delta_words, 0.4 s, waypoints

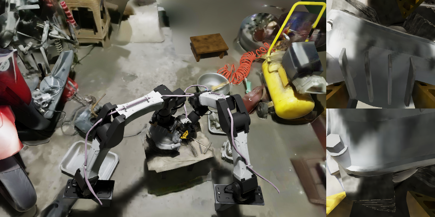R 99 932 486, -64 62 -45, -57 1 82, 58. L 12 850 468, -3 100 -3, 89 1 -45, 65. Camera 985, 1 83 56, 100 -2 0

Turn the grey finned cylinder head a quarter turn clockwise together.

R left 1 up 5 away 2 tipaway 0 close 1 L right 1 up 16 tipaway 1 tipright 1 close 41
